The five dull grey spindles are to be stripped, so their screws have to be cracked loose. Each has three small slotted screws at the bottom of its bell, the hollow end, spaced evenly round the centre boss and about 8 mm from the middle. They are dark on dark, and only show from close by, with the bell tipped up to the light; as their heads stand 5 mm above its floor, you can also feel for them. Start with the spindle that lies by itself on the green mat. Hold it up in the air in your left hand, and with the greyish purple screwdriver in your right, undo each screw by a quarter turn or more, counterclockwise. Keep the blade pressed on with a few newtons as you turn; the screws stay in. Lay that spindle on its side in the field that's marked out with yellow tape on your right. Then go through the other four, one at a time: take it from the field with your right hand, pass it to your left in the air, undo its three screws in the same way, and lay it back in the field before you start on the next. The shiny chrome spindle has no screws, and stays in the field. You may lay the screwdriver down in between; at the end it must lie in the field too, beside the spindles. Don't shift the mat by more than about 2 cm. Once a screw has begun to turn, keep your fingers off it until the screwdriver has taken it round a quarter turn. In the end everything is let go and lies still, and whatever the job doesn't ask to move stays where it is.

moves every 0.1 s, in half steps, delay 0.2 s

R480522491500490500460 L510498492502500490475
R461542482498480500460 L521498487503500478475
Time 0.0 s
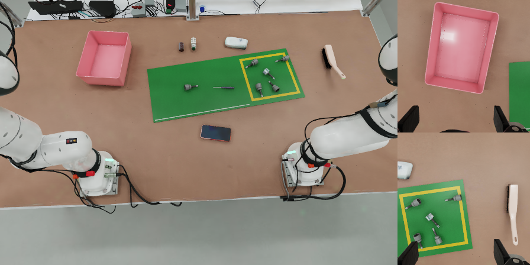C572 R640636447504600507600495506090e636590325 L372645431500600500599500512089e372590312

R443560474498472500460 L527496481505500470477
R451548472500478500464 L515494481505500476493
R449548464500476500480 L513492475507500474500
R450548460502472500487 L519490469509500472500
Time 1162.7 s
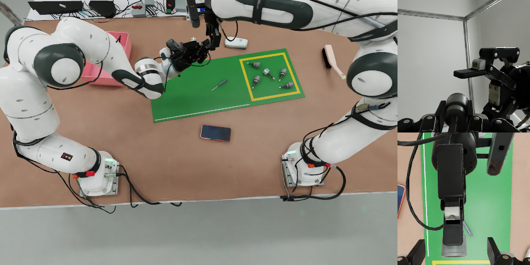C572 R515666401496600499481500598076e612595327 L516663400582446517447416490030e399609338

R502498498500500500460
R502500498500500500460
R502500500500500500460
R502500500500500500460
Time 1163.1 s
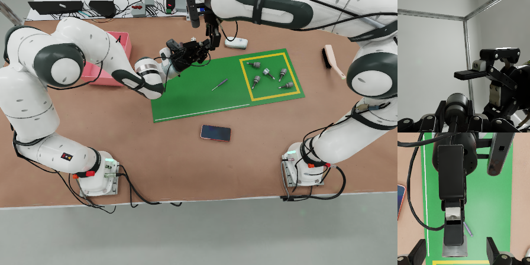C572 R515666401496600499481500598066e612595327 L516663400582446517447416490030e399609338

R502500500500500500460
R502500500500500500467
R502500500500500500470
R502500500500500500470
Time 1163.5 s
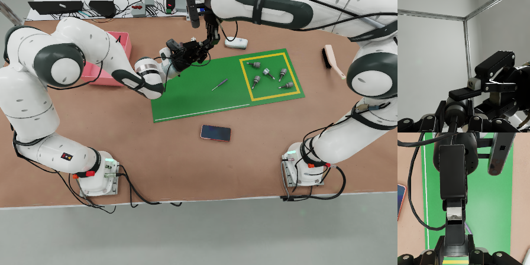C572 R515666401496600499481501598031e612595327 L516663400582446517447416490030e399609338

R502500500500500500470
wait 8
L500498500502500500534
L500498500502500500534
L500498500502500500534
L500500500500500500525
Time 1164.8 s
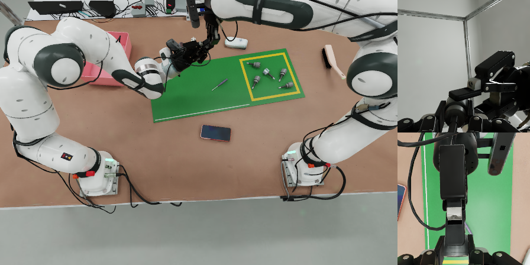C572 R515666401496600499481501598031e612595327 L516663400582446517447416490035e399609338

L500502498500500500513
R498498496
R498498496
R498498496
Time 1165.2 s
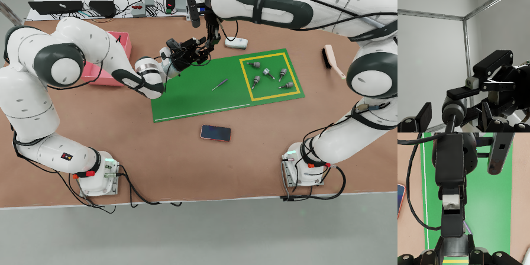C572 R516666401496600499481500598031e612595327 L516662400582446517447416489064e399609338

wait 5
R526482505
R550466510
R573452515
R564460513
R570464511
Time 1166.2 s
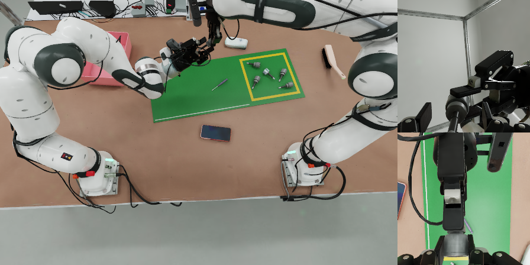C572 R520662402497600500481500598031e613594326 L516663400582446517447416490064e399609338

R572472507
R582472509496496504490
R564482507496498504490
R566502513496498508490
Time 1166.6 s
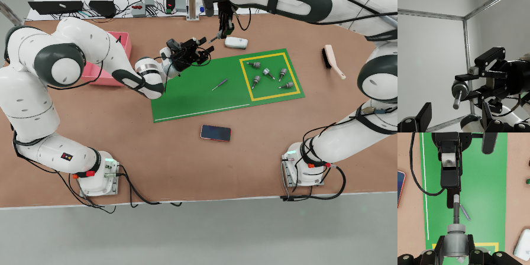C572 R530656405498600500481499598031e617591322 L516663400582446517447416490064e399609338

R565524517496498510490
R573542523496498512490
R555538520498498510490
R557540522500498510490
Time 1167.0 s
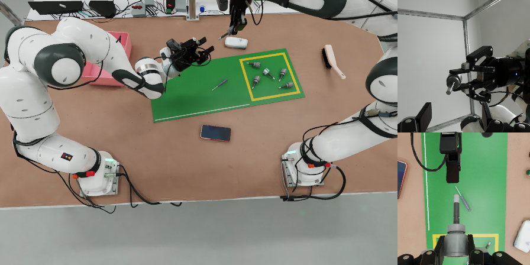C572 R541656408496600499481501598031e621590319 L516663400582446517447416490064e399609338

R555542522499498512490
R563548527499498514490
R551540520499500512490
R555540522499500512490
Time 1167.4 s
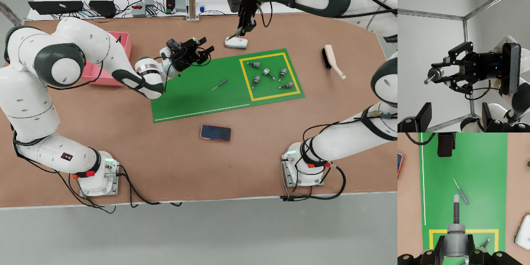C572 R549661412494600498481501598031e624589317 L516663400582446517447416490064e399609338

R555542524499500512490
R561546529499498514490
R549538522499498512490
R551540524499500512490
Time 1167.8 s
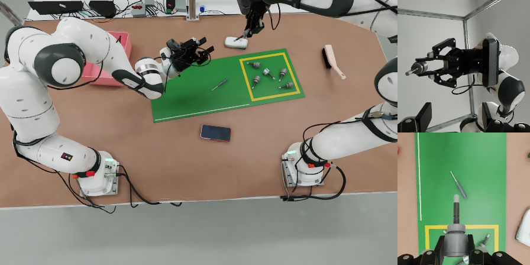C572 R558668416491600497481501598031e626588316 L516663400582446517447416490064e399609338

R553540526501500512490
R561544531501500512490
R547536524501498512490
R551538524499498512490
